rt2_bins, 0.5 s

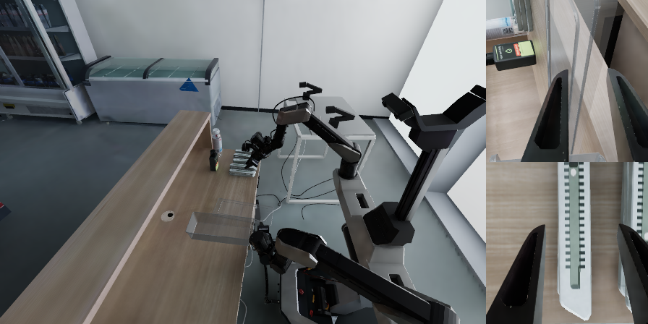R 501 -413 78, 65 -2 -76, -5 -100 -1, 37. L 401 -68 9, 14 -95 -26, -4 26 -97, 20. Camera 422 538 864, 8 -78 -62, -99 -11 0

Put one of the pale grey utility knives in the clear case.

0 123 130 112 128 130 126 168 121 151 133 132 129 137 206
